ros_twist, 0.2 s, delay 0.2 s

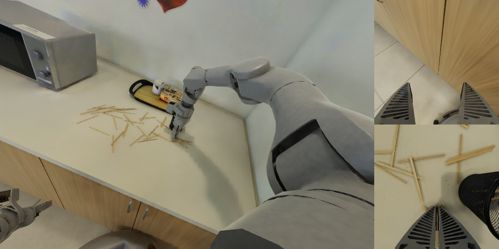R 549 -416 16, 0 0 -100, 53 -85 0, 3. L 455 224 -176, 53 -2 -85, -2 -100 1, 119. Base. Head -33 45. Camera 60 -10 641, 57 -54 -62, -45 -84 32

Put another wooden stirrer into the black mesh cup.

right_twist: {linear: {x: 0.004, y: 0.006, z: 0.033}, angular: {x: 0.01, y: -0.01, z: 0.02}}
right_gripper: {position: 0.002}
left_twist: {linear: {x: 0.000, y: 0.000, z: 0.000}, angular: {x: 0.00, y: 0.00, z: 0.00}}
left_gripper: {position: 0.119}
cmd_vel: {linear: {x: 0.000, y: 0.000}, angular: {z: 0.00}}
head: {pan: 0.00, tilt: 0.00}
